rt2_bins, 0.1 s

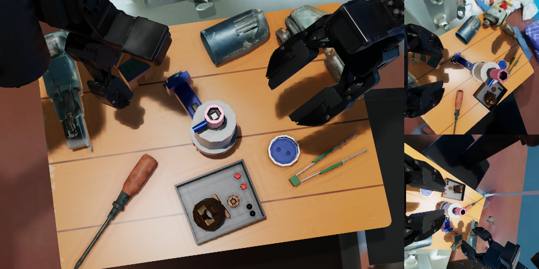R 402 -73 239, -40 57 -72, 82 58 1, 43. L 449 144 141, -11 -30 -95, -94 35 -1, 57. Camera 192 28 1016, 19 1 -98, 7 -100 0

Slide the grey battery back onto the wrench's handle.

0 128 128 128 128 128 128 120 134 131 123 130 127 114 63
